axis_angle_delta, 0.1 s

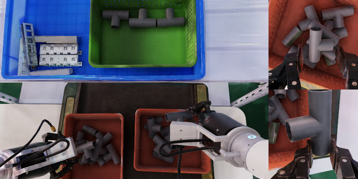R 557 -98 260, 35 22 -91, 92 7 38, 20. L 441 236 218, 20 -31 -93, -92 -39 -6, 42. Camera 455 18 896, 26 8 -96, 6 -100 -6

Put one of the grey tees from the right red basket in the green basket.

right position: 0.1 0.1 1.8; rotation: 0.42 -0.08 -0.90 2.2; gripper: 0.0
left position: 0.0 0.2 -0.2; rotation: -0.62 -0.78 0.00 0.7; gripper: 4.1
